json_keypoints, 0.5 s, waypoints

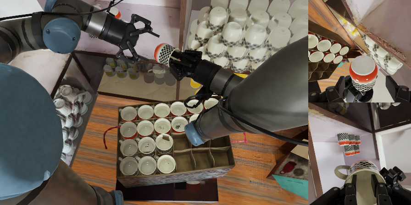R 541 42 174, 51 85 -11, -84 52 15, 31. L 548 99 201, 10 -79 -60, 72 -36 60, 79. Camera 74 -1 756, 44 11 -89, 12 -99 -6
{"right": {"points": [480.3, -60.4, 187.1, 562.6, 28.9, 170.1, 519.7, 55.4, 177.7]}, "left": {"points": [536.6, 194.4, 273.3, 583.9, 81.3, 230.7, 512.9, 117.1, 171.8]}}

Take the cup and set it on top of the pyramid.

{"right": {"points": [480.2, -60.5, 186.3, 579.5, 18.5, 166.8, 502.8, 65.8, 181.4]}, "left": {"points": [539.1, 148.4, 238.7, 571.5, 41.9, 185.0, 528.8, 63.0, 150.0]}}
